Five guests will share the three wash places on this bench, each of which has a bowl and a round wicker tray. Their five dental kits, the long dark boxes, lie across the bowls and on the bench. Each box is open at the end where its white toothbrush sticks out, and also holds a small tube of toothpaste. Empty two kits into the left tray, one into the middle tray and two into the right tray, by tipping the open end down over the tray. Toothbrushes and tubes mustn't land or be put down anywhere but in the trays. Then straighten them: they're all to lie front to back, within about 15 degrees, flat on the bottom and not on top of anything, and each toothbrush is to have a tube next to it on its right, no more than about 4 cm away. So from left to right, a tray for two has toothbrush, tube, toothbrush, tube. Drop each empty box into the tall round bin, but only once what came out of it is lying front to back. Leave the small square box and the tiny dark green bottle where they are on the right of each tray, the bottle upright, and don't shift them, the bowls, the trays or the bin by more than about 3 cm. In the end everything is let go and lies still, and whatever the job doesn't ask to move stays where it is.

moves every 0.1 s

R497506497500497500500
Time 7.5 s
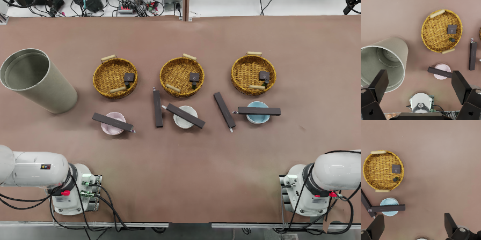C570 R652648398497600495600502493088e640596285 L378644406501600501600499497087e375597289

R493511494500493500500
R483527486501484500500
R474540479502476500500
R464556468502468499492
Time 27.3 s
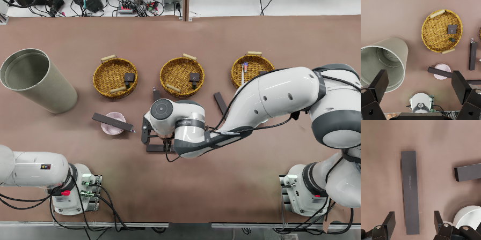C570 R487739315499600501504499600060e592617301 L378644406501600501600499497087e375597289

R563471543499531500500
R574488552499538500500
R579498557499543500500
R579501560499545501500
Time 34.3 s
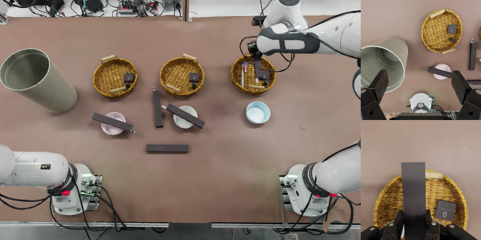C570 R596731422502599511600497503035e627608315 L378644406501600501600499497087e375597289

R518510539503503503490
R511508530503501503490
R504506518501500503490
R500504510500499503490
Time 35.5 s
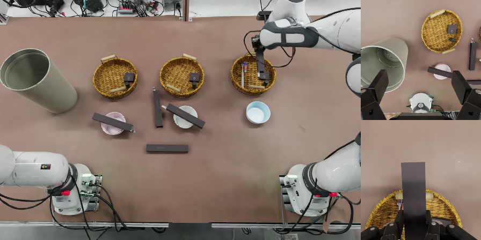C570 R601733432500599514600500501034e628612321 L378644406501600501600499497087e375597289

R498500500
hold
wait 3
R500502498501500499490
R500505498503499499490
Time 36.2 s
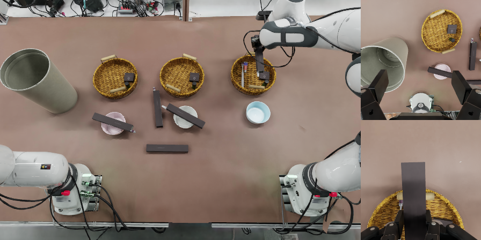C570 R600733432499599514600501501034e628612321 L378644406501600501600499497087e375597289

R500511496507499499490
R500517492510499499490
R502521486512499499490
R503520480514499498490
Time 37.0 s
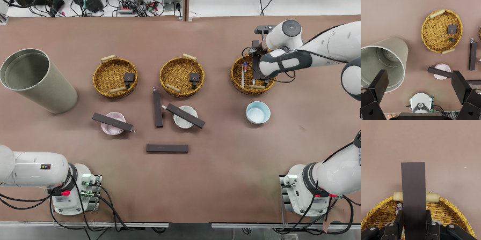C570 R600744429498593538600501503034e624612320 L378644406501600501600499497087e375597289

R503494469510501499490
R502492473508501500490
R500491478504500500490
R501490483
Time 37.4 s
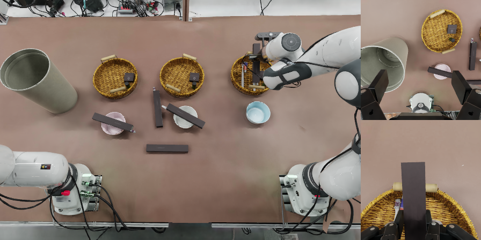C570 R600745425499589545600499503034e620611317 L378644406501600501600499497087e375597289

R501488489
R501486494
R501482502
R501478511
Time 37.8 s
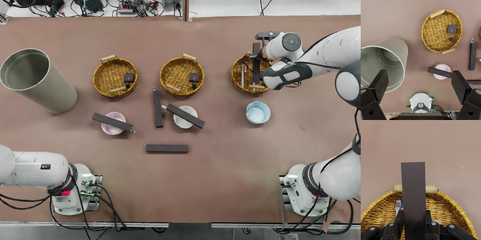C570 R600744426499589546600500503034e621611317 L378644406501600501600499497087e375597289

R501476518501501500490
R501474523
R500474524
R498475524500500499490
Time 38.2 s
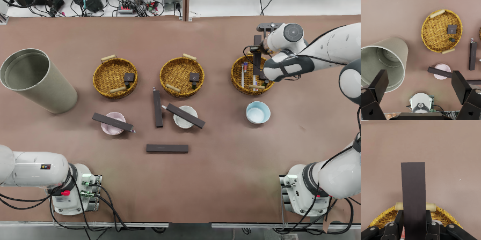C570 R600737434499588547600500502034e623611318 L378644406501600501600499497087e375597289

R497476524
R496477525501499499490
R495479526
R496481527
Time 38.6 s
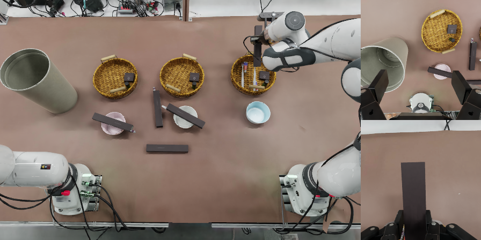C570 R600730442499587549600500502034e624611319 L378644406501600501600499497087e375597289

R496482528
R496482529500500500490
R495472521
R495462514502500500490
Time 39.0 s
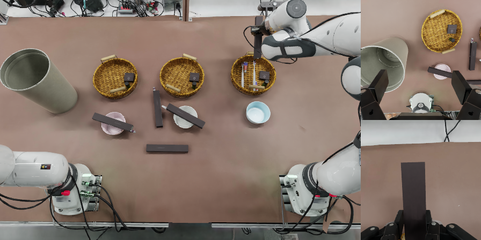C570 R599723451499587550600500502034e625612320 L378644406501600501600499497087e375597289

R491458492499500499490
R488456470497500499490
R481464443492500499490
R475473423488500499490
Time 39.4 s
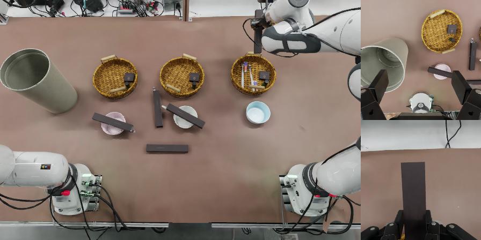C570 R595712448499588547600499503034e626608315 L378644406501600501600499497087e375597289

R472483409485501500490
R471489403484502500490
R473491402484503500490
R475492404485503500490
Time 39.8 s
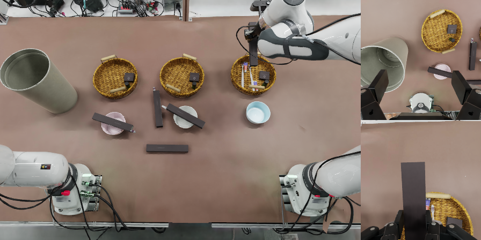C570 R584710424499594533600500504034e627602302 L378644406501600501600499497087e375597289

R476492406485503500490
R477491407485503499490
R479491410486503499490
R480491414486503499490
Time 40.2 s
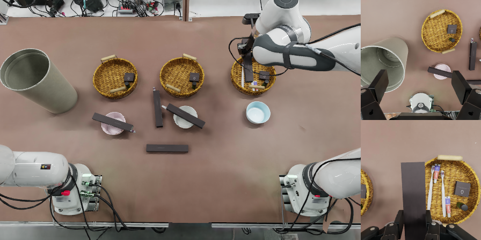C570 R574708400499598517600501504034e628598292 L378644406501600501600499497087e375597289

R486493430490504499490
R492494444492504499490
R500496464496504499490
R505497477498504499490
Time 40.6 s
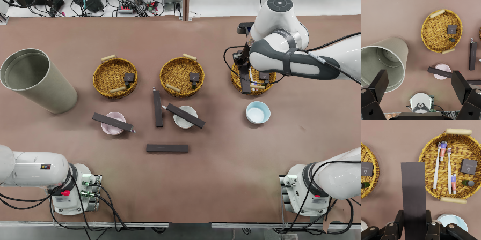C570 R569707387499600509600501504034e629597287 L378644406501600501600499497087e375597289

R507497485499504500490
R507497487499503500490
R507497488500503499490
R508497488
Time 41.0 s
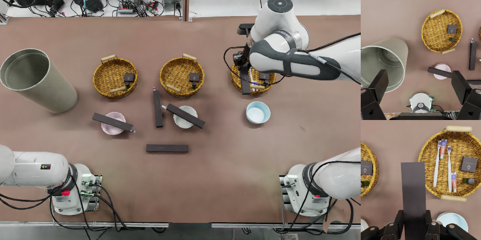C570 R569707386499600508600501503034e629596286 L378644406501600501600499497087e375597289

R507496490
R506496492
R504497496
R502499499
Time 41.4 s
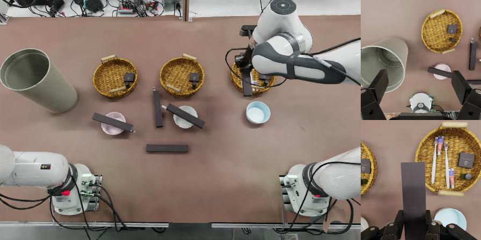C570 R571706383499600509600501501034e630596283 L378644406501600501600499497087e375597289

R501501502
R500502503
R500502504
R500502504
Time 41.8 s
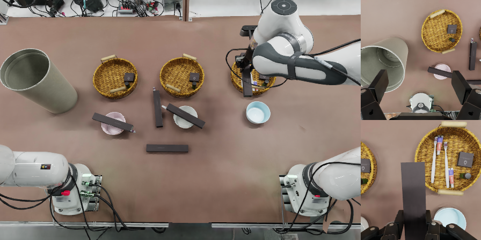C570 R571706383499600509600501501034e631596282 L378644406501600501600499497087e375597289

R500502504
R499502504
R499502503
R499502503
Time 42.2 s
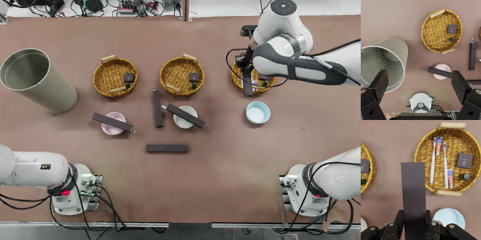C570 R571706383500600509600500501034e631596282 L378644406501600501600499497087e375597289

R498502503
R493504497499497500490
R487506492499495500490
R473512477499487501490
R460517463499481501490
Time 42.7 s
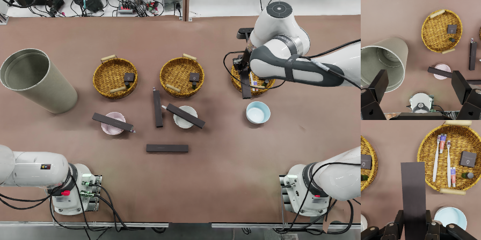C570 R567708380500600508600499506034e630596283 L378644406501600501600499497087e375597289

R446523447499473501490
R438527436498468501490
R434530431498465501490
R433530430497464501490
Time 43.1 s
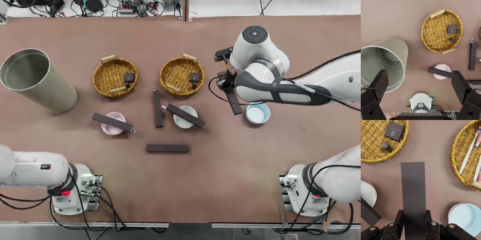C570 R549715362500600507593498536034e626596282 L378644406501600501600499497087e375597289

R433531431497464501490
R433531432497465501490
R432531433497465501490
R432531434497464501490
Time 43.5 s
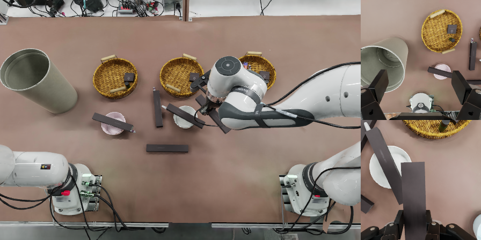C570 R530724340498600505575498566034e619598284 L378644406501600501600499497087e375597289

R430530437497464500490
R428530438497464500490
R427531438497464500490
R425531438497464500490
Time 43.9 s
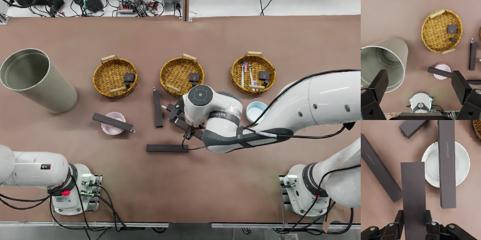C570 R511732319499600503548498588034e608603288 L378644406501600501600499497087e375597289

R425532437497464499490
R424532436497464499490
R430534440497467499490
R435536445497470498490
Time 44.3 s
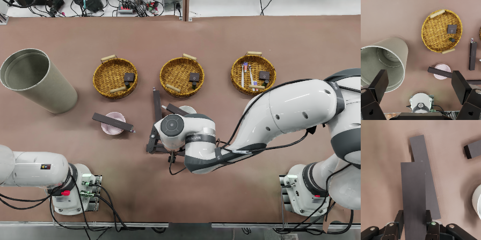C570 R491742300499600502516498599034e593613293 L378644406501600501600499497087e375597289

R448542459497477498490
R459546470498483499490
R471547483498490499490
R480546492498494500490
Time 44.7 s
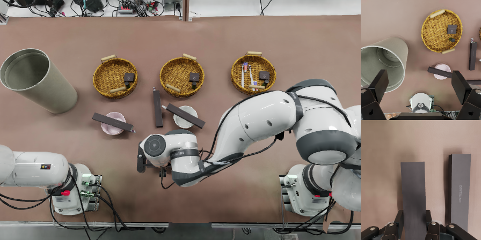C570 R480756289501600501500499600034e580624294 L378644406501600501600499497087e375597289

R485536498498497501490
R488527500
R490515501
R491506501
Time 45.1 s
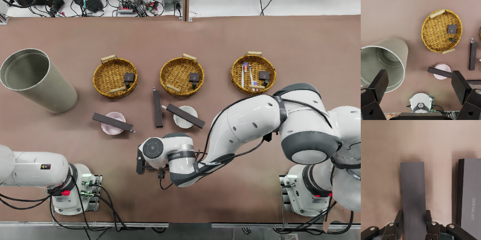C570 R478764289501600500499500600034e576630295 L378644406501600501600499497087e375597289

R494505500
R495505499
R495505499499499501526
R495505499499499501526
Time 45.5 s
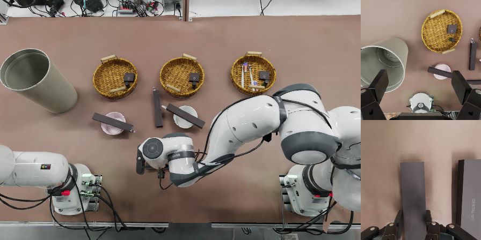C570 R478764289501600501499499600039e575631295 L378644406501600501600499497087e375597289

R495505499499499501526
R495504500499499501517
R496501500
R497497501
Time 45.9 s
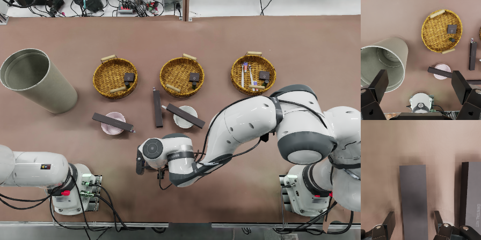C570 R477767289500600500499500600060e574632296 L378644406501600501600499497087e375597289

R499495501
R500495500
R502496500
R503497499
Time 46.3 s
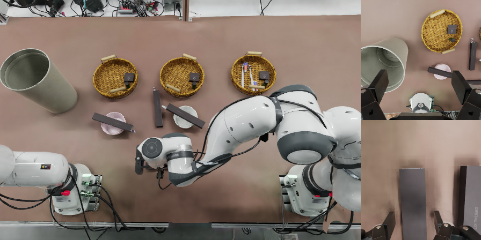C570 R476766289499600500498500600060e574633296 L378644406501600501600499497087e375597289

R504497499
R504497499
R504497499
R504497499
R504497499
R504497499
R504498500
R504498500
R504499500
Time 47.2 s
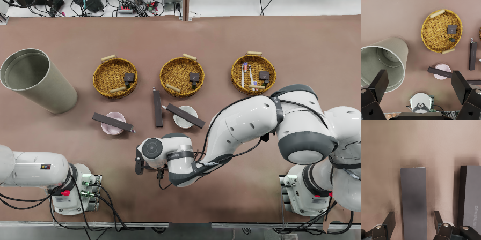C570 R477765289499600500497500600060e575632296 L378644406501600501600499497087e375597289

R503500500
hold
hold
hold
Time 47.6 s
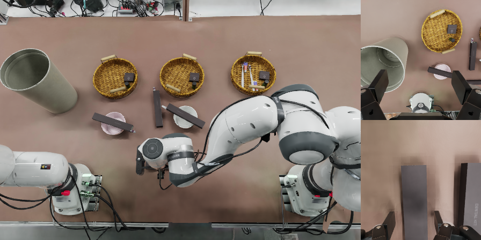C570 R477765289500600500497500600060e575632295 L378644406501600501600499497087e375597289

hold
hold
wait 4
R499496499 L505504495500502500500
R499493499 L510509491501504500500
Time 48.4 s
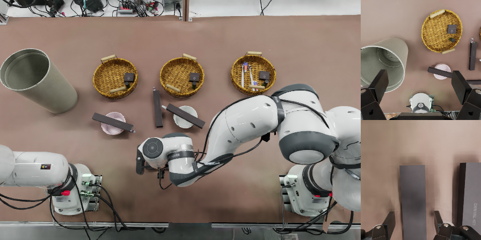C570 R477765289500600500497500600060e575631296 L378644406501600501600499497087e375597289

R499479499 L524521478502511500500
R500466500 L537533466504516500500
R501445500 L550544450506522499495
R502429501 L558552437507526499495
